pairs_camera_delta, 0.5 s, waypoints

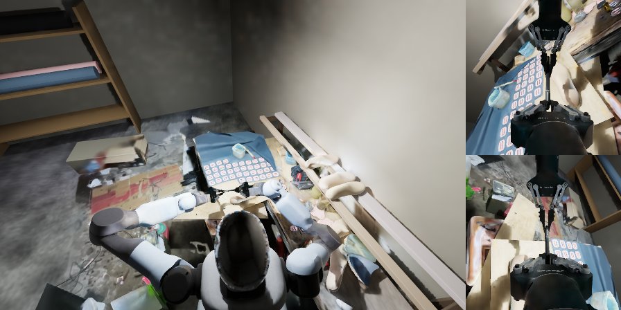R 13 224 1196, -65 15 74, -15 -99 8, 10. L -60 235 1198, 61 -3 79, 16 98 -8, 10. Camera 1200, -3 -67 -74

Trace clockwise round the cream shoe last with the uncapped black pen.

R: position x=+8 y=-1 z=-1 rotation rx=-0.1 ry=+0.0 rz=+0.0 grip=-10 | L: position x=-8 y=+1 z=+0 rotation rx=+0.0 ry=+0.1 rz=+0.0 grip=-10
